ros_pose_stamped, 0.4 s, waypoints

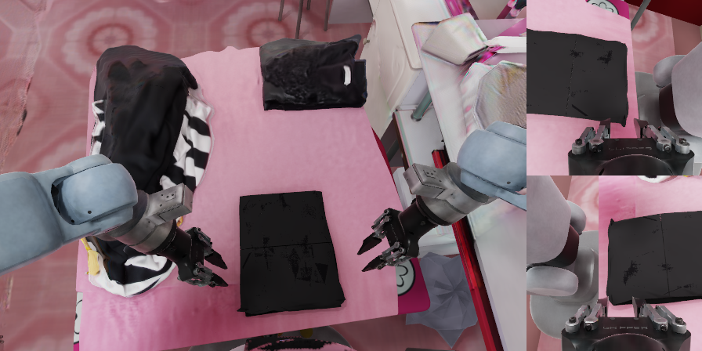R 240 -182 169, -28 45 -85, 96 4 -29, 34. L 226 85 171, -24 -47 -85, -95 -5 29, 34. Camera 116 17 851, 41 -2 -91, -5 -100 0
right_pose: {position: {x: 0.2404, y: -0.1816, z: 0.1693}, orientation: {x: -0.691, y: -0.669, z: -0.059, w: 0.267}}
right_gripper: {position: 0.0336}
left_pose: {position: {x: 0.2259, y: 0.0850, z: 0.1708}, orientation: {x: 0.723, y: -0.635, z: 0.068, w: 0.263}}
left_gripper: {position: 0.0338}

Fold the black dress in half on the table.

right_pose: {position: {x: 0.2386, y: -0.1802, z: 0.1699}, orientation: {x: -0.690, y: -0.670, z: -0.059, w: 0.269}}
right_gripper: {position: 0.0349}
left_pose: {position: {x: 0.2266, y: 0.0840, z: 0.1714}, orientation: {x: 0.721, y: -0.637, z: 0.071, w: 0.264}}
left_gripper: {position: 0.0345}
